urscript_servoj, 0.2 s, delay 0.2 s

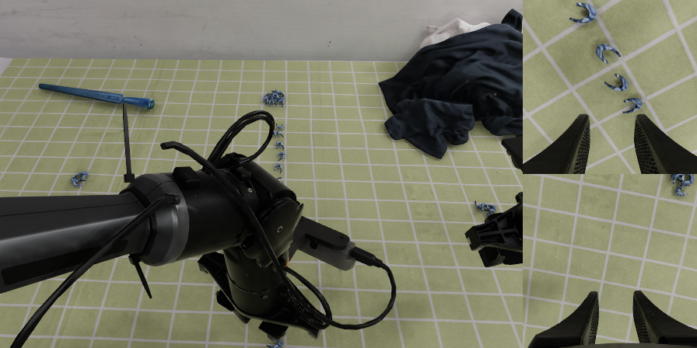R joints 7 83 -51 1 48 -3, 289 -261 88, 22 4 -98, 15 -99 -1, 28. L joints -48 106 -71 -3 55 -16, 230 19 44, 2 -3 -100, -55 -83 2, 30. Camera 11 18 525, 68 0 -73, 0 -100 -1
servoj([0.1167, 1.4549, -0.8946, 0.0157, 0.8377, -0.0553]) # right
rq_move(183) # right
servoj([-0.8326, 1.8541, -1.2351, -0.0450, 0.9533, -0.2754]) # left
rq_move(179) # left

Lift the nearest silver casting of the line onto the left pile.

servoj([0.1274, 1.5304, -0.9604, -0.0001, 0.8924, -0.0495]) # right
servoj([-0.8708, 1.9166, -1.2972, -0.0363, 1.0006, -0.3085]) # left
rq_move(180) # left
